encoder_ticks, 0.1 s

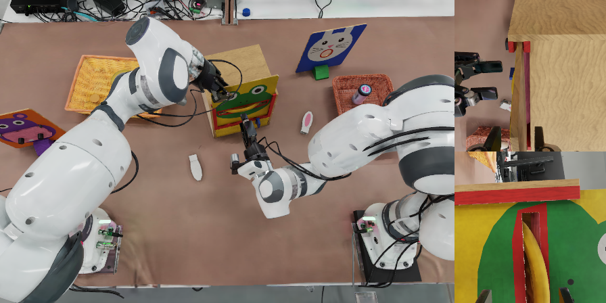R joints 57 27 19 -137 -122 91 72, 344 -32 179, 96 28 -1, 1 0 100, 59. L joints 41 -38 -82 -125 -74 128 -107, 378 25 315, 13 -50 -85, 97 24 0, 30. Camera -98 23 1034, 35 0 -94, -1 -100 -1
2696,2355,2265,491,658,3082,2871,59,2512,1611,1110,624,1204,3505,834,30

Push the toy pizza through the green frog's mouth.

2677,2243,2305,448,759,3200,2815,60,2512,1611,1110,624,1204,3505,834,30
